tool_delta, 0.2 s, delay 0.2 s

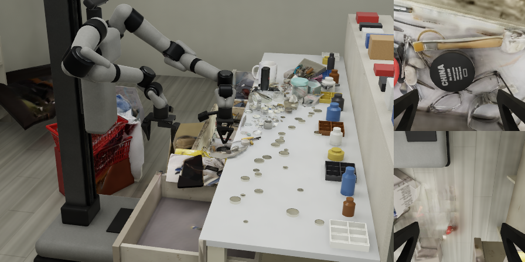R -138 812 1846, -4 100 0, 98 4 -22, 89. L 112 876 2011, -2 100 1, 0 -1 100, 84. Camera 775, 0 39 92, 100 0 0

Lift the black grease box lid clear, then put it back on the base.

L500495516502501499501
